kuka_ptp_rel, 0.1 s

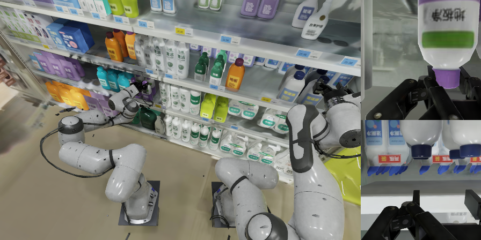R joints -10 -68 -39 -158 -1 171 -37, 306 -594 577, 93 -32 -21, 32 95 0, 65. L joints -104 -82 112 -121 25 198 62, 737 301 175, 86 -44 -27, 45 89 -1, 36. Camera -315 10 1140, 60 2 -80, 2 -100 -1

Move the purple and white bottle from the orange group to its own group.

R: GRIP(65.5)
L: GRIP(0.0)
